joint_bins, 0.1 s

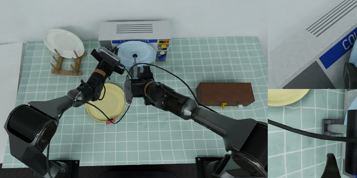R joints 49 94 -63 -35 30 -25, 325 -20 154, 59 25 -77, 79 1 61, 39. L joints -28 105 -50 -11 -40 32, 458 84 175, 91 -35 -21, -41 -79 -46, 3. Camera 3 -5 858, 38 2 -92, 0 -100 -2

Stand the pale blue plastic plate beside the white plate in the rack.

128 128 128 128 128 128 90 128 128 128 128 128 128 0
